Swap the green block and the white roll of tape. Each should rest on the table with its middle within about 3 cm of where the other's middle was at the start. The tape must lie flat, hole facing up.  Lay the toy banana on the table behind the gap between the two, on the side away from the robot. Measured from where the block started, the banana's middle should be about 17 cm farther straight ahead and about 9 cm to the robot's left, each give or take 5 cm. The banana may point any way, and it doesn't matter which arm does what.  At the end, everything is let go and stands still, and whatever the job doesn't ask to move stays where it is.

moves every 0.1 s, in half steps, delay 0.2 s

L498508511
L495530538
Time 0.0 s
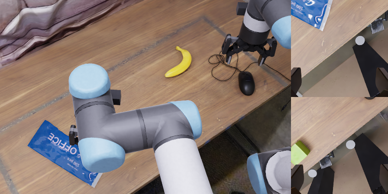C555 R575708427499600499600501494085 L475708354499600500600501494085

L490562573
L487598602
L486630619
L491656620
L495672611
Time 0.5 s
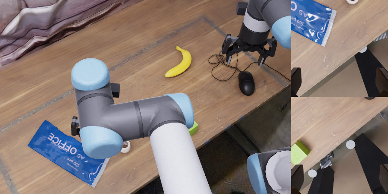C555 R575708427499600499600501494085 L473722371499600501600501494085

L500676594498500498500
L502670573
L506652552
L506622531
L507578515
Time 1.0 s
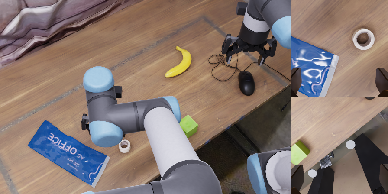C555 R575708427499600499600501494085 L472759393499600501600501494085

L504536501
L503512495
L501506494
L501504496
L501504496
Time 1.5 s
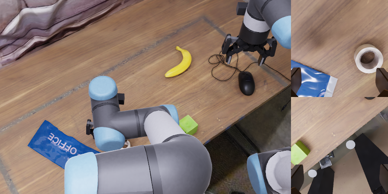C555 R575708427499600499600501494085 L473769395499600500600501494085

L501502496
L501502496
L501502496
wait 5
R494508503500496500500
R476532511500488500500
R450568518500474500500
R425604515500462500500
R407632504500452498500
R395652486500446498500
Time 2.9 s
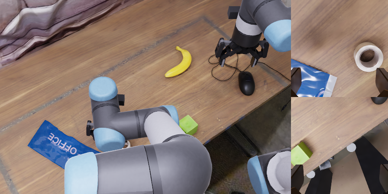C555 R567717430499600500600501507085 L473769394499600500600501494085

R395662465500442498500
R403660443500442500500
R419648430500446500500
R437628427498454498500
R459600435498464498500
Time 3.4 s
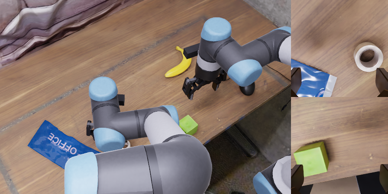C555 R545751422499600501587500549085 L473769394499600500600501494085

R477564454498476498500
R493530475500488500500
R498510490
R503504493
R501502496
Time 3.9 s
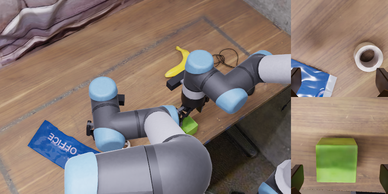C555 R539765414500600500578500563085 L473769394499600500600501494085

R501502496
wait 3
R502502498
hold
hold
R502506498 L509508502
R500510498 L519514502
R500514498500502500500 L527520503
R498514498 L527520503
R500510498 L519516502
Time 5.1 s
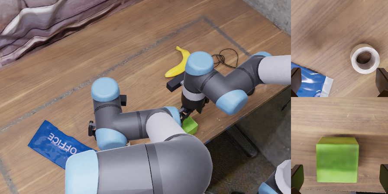C555 R539766414500600500578500563085 L476771395499600500600501494085

R498510498 L519516502
R500510498 L521518502
R500514498500502498500 L527524503
R500514498 L527524503
R500512498 L519518502
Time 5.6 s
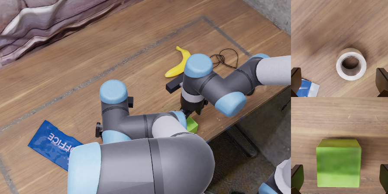C555 R538768413500600500578500562085 L481774395499600500600501494085

R498516500 L508516500500500498490
R500526498 L502518500500500498490
R500534498 L500522500500500498492
R502536498 L500522500
R502534500 L498520500
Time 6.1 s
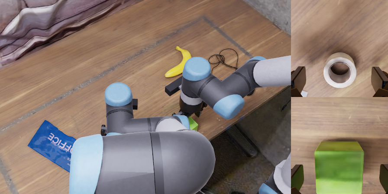C555 R538773413500600500579500562085 L483778396500600500600500494075

R502532498 L500520498
R502520498 L498514498
R502512500 L500512498498500500490
R502506500 L498510500498500500490
R500504500500500500479 L500506500500500500473
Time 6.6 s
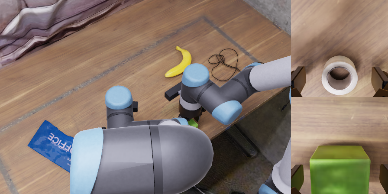C555 R538778413500600500579500562085 L483781396500600500600500494075

R502500500500500500479 L498500500500500500482
R502498500500500500462 L498496500500500500466
R502496500500500500476 L498496502500500500481
R500494500500502500460 L498494502500500502460
R500494500500502500460 L498494502500500502463
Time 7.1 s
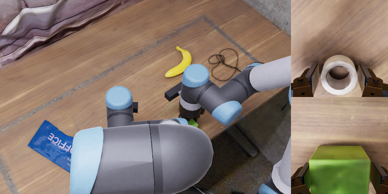C555 R538778413500600500578500562052 L483781395500600500600500494037

R500494500500500500460 L496494503500500500463
R500494500500500500460 L498496502502500500463
R500482502 L498484502
R498472502 L498474502
R498464502 L496464503
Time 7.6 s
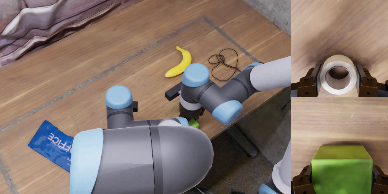C555 R538777413501600500579500561052 L483780395500600500600500494037

R498464502 L497466505
R498462502 L499464504
R496464503 L499466504
R496476503 L498478502
R498488502 L496490503
